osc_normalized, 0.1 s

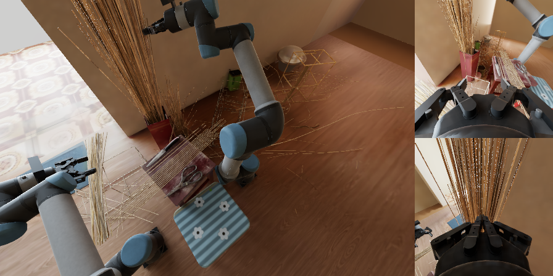R 584 -166 755, 67 66 -34, 65 -74 -15, 3. L 358 311 452, 11 -88 -46, -96 -22 18, 85. Camera -143 65 1075, 42 -31 -85, -60 -80 0

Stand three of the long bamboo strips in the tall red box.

[0.003, 0.003, -0.010, 0.000, 0.000, 0.000, 0.99, 0.000, 0.000, 0.000, 0.000, 0.000, 0.000, -1.00]
